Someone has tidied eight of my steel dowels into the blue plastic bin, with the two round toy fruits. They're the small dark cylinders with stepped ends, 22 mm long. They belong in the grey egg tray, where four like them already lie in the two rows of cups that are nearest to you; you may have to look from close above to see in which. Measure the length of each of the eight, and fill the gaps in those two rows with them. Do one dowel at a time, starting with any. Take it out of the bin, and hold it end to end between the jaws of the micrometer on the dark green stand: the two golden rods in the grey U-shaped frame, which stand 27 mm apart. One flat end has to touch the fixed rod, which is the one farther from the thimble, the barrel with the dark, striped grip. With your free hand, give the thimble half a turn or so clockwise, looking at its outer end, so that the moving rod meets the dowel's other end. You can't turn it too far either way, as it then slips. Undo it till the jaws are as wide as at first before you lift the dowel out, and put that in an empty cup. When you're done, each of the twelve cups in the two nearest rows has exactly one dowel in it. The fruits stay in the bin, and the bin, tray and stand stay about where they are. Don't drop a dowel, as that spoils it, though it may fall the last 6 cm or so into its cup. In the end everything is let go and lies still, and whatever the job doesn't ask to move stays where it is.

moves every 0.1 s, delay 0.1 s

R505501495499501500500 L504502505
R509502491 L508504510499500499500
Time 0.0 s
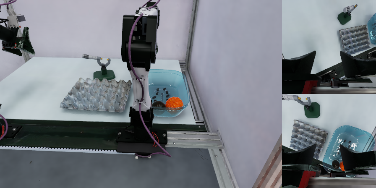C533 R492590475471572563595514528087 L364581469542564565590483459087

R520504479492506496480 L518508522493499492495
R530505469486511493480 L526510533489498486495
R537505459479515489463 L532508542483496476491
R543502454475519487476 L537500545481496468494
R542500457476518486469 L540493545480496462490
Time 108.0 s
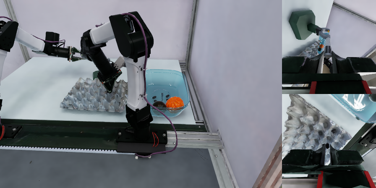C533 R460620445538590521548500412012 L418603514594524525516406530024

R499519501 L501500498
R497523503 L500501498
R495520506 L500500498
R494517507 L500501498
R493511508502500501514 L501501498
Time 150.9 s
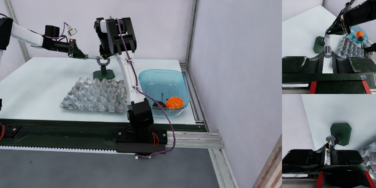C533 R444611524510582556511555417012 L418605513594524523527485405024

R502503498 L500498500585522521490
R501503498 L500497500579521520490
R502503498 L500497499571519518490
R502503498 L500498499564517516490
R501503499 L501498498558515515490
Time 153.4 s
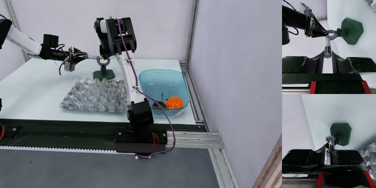C533 R444611524510582556511555417012 L417606515593527524472596503024

R500502498 L501500498
R500502498 L500500498
R500502498 L501500498
R499502498 L501500498485498496490
R498502498499499501490 L500500498471494493490
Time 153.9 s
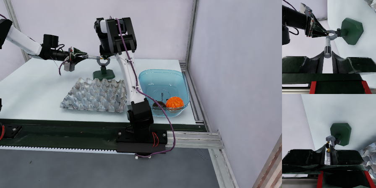C533 R444611524510582556511555417012 L417606515594526523472596502024

R498501498 L500500498450489488490
R498501498 L500500498433484484490
R498499499 L500500498420481482490
R499494504 L500500497414479482490
R497489508504500501490 L500500497411478482490
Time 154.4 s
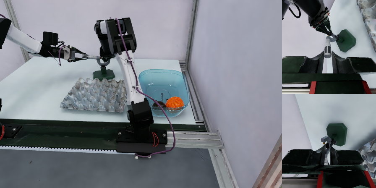C533 R444614521510585552512550415012 L417606514595523521494579439024

R497488509505500502490 L500500497410477481490
R497489509505500502490 L499500496408477481490
R497489509505500502490 L499500495407477481490
R497489509505500502490 L500499494407478480490
R497490507504500501490 L501498493407478480490
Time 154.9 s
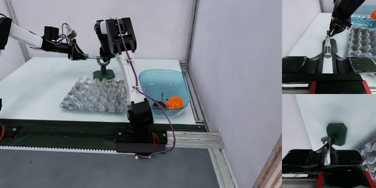C533 R444614521510584553512552415012 L418605514595521522525492403024

R498492506503500501490 L501498493407478480490
R499495503 L501498493406478480490
L501498493405478479490
R501502499 L501498494405479479490
R501502499 L500498494414481481490
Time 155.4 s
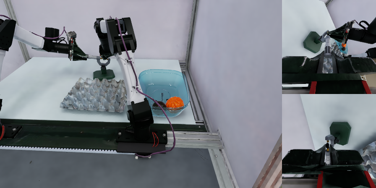C533 R443611523508583555511554417012 L418603514594521527530412462024

R501502499 L500499494422484482490
R501502499 L500499494444489488490
R500502499 L500500494464494492490
L500500495478498496490
R501502499 L500500495486499498490
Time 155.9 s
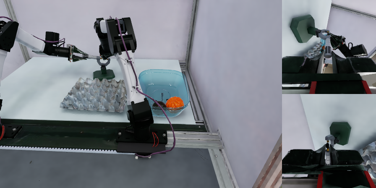C533 R443611523508583555511554417012 L418603515593523527517404522024

R501502499 L500500495490500499490
L500500495492501499490
L500500495494501500490
R501502499 L500500496495501500490
R501502499 L500500496497501500490
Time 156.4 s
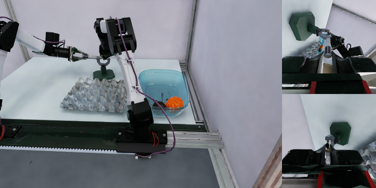C533 R443611523508583555511554417012 L418603514594523526516405529024

L500500497
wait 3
R501502499
hold
R500502500
hold
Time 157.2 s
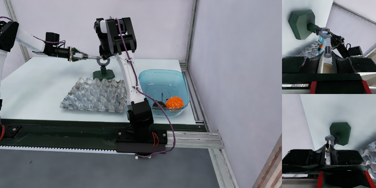C533 R443611523509583555512554417012 L418603514594523525515406530024

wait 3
R501501501
R502501501500501499490
R503501501
R504501501
R504501502500501499490 L500501500513503504490
R504502501 L500500500527506507490
R503501501 L500500501548511512490
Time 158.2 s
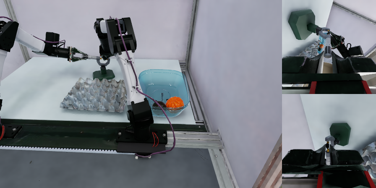C533 R444611523509583555512554417012 L418603513594524524518405524024

R502501501 L500500502564515516490
R502502501 L501500503576518518490
R503502500 L501500504583520520490
R504502500 L502499505587521520490
R505502500 L502499506588522520490
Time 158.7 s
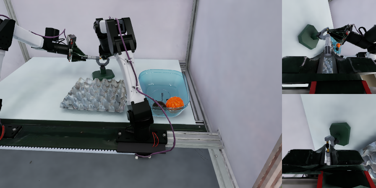C533 R443611523509582556512555417012 L417604512594525523534422448024

R504502500 L503498506589523520490
R503502500 L502498506589523520490
R503502500 L502498505587523519490
R503502500 L503497505584522518490
R503502500 L502498505577520517490
